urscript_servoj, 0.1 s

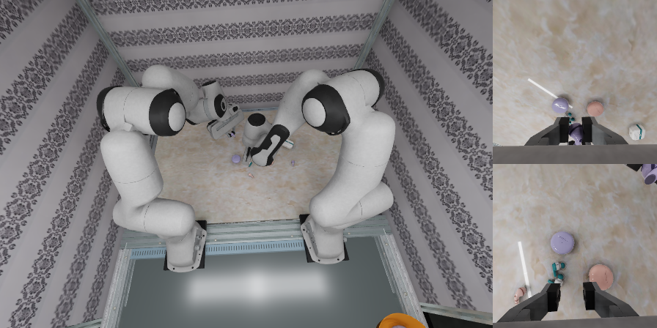R joints 12 22 20 -142 -28 172 28, 391 -1 88, 12 15 -98, 96 -27 7, 25. L joints -12 22 -9 -124 -21 133 1, 478 82 133, -27 -24 -93, 64 -77 1, 15. Camera -191 -2 981, 49 1 -87, -5 -100 -5
servoj([0.2098, 0.3859, 0.3546, -2.4836, -0.4937, 3.0097, 0.4865]) # right
rq_move(172) # right
servoj([-0.2060, 0.3827, -0.1568, -2.1571, -0.3647, 2.3167, 0.0105]) # left
rq_move(206) # left

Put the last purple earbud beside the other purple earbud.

servoj([0.1190, 0.3445, 0.4081, -2.5352, -0.4102, 3.1024, 0.5190]) # right
rq_move(169) # right
servoj([-0.1896, 0.5455, -0.1957, -1.9123, -0.4283, 2.1295, 0.0037]) # left
rq_move(219) # left
